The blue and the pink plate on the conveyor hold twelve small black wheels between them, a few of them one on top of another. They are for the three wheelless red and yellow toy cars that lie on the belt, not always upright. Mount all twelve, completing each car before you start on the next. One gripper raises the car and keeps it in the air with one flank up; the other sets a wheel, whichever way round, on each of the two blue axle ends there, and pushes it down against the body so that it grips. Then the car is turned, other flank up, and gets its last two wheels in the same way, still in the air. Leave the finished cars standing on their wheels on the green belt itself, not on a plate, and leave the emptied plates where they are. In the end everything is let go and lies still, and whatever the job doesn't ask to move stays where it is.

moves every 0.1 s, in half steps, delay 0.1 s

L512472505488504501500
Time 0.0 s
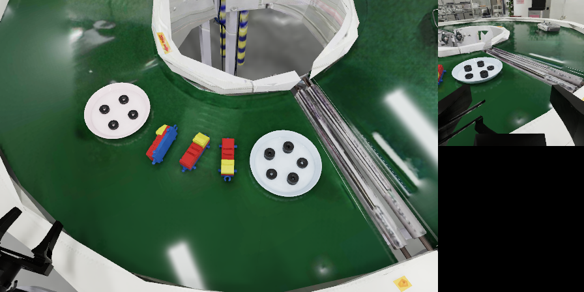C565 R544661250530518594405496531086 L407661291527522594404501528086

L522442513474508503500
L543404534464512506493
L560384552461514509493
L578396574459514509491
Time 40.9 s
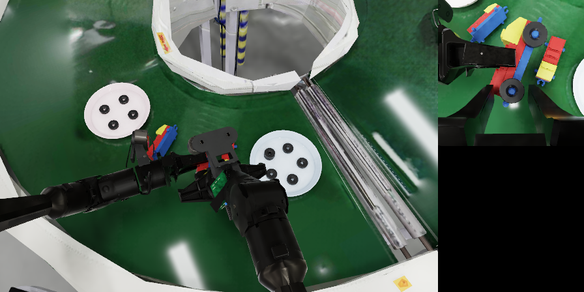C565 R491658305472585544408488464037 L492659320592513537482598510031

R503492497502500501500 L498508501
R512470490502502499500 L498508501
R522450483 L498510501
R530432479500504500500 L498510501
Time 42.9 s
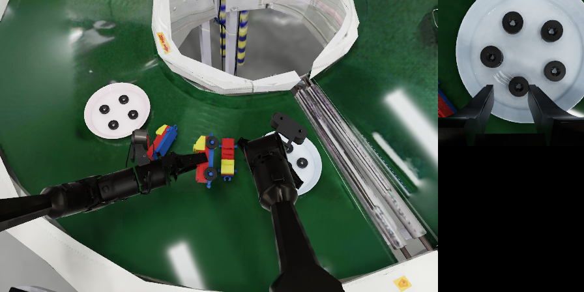C565 R524685321517596524423498563037 L492658320592513537482598510031

R518496491498500492500 L500506500
R518494491498498492500 L500506500
R518494491498498492500 L500506500
R519494493498498492500 L500506500
R519494493498498492500 L500504500
R519492493498498492500
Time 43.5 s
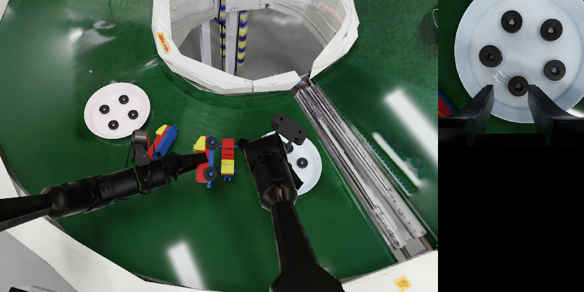C565 R524685321517596523423498563037 L492659320592514537481598510031

R519494493498500492500
R519494493498500492500
R519492493498500492500
R519492493498498492500
R519494493498498492500
R519492493498498492500
R519492493498500492500
R519494493498500492500
R519494493498500492500
R519492493498498492500
R519492493498498492500
R519494493498498492500
R519492493498500492500
R519492493498500492500
R519494493498500492500
R519492493498498492500
R519492493498498492500 L499500498526502511490
R519494493498498492500 L499500498554504522490
R519494493498500492500 L501500496589508536490
R519494493498500492500 L501496496611510542490
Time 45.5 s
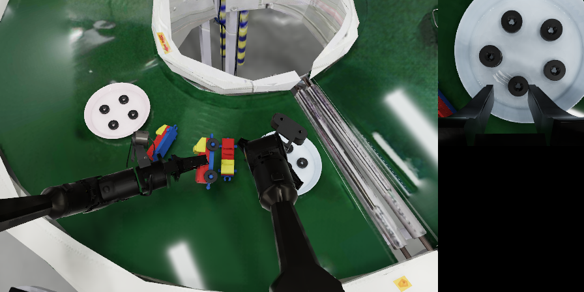C565 R524685321517596523423498563037 L492660320591515538474593527031

R519494493498498492500 L503492495623512547490
R519492493498498492500 L502490493627512548490
R519492493498498492500 L501490496627514548490
R519494493498500492500 L499490498627514548490
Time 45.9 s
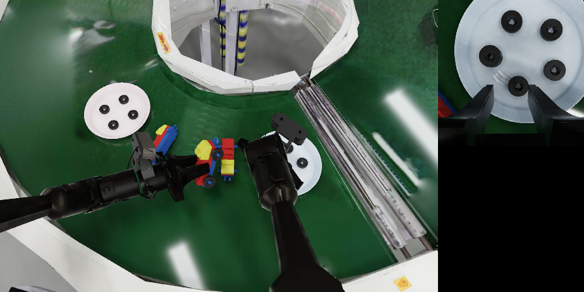C565 R524685321517596523423498563037 L493660318591514539459547578031

R519494493498500492500 L498492501627514548490
R519492493498500492500 L500492500627514548490
R519492493498498492500 L500490500627514548490
R519492493498498492500 L500490500627514548490
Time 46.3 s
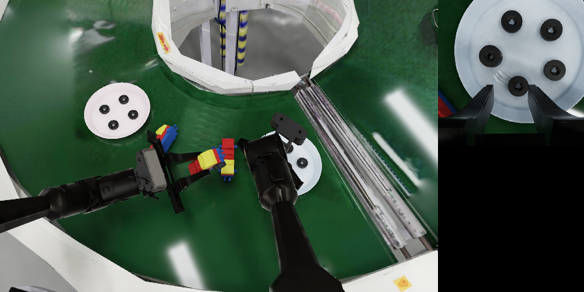C565 R524685321517596523423498563037 L493661317591512539466472590031

R519492493498498492500 L499488502627514548490
R519492493498500492500 L497488505625514548490
R519494493498500492500 L496488507623514549490
R517494493498500492500 L496488507621514547490
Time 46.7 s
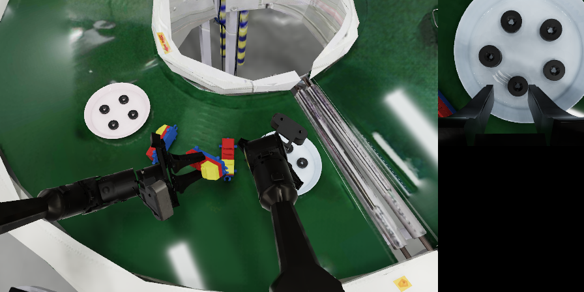C565 R525685321517596523423498563037 L493662316592512537492413548031

R515494494498498492500 L497488505600512539490
R515494494498498494500 L499488502581510531490
R515494494498500494500 L501488502548506518490
R515494494498500494500 L501490502523504508490
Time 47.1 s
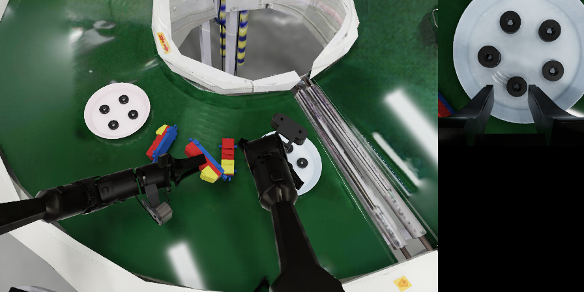C565 R525685321517596523423499563037 L492662317593513535516401495031

R515494494498500494500 L501490502
R515494494498498494500 L501488502
R515494494498498494500 L499488502
R515494494498500494500 L499488502
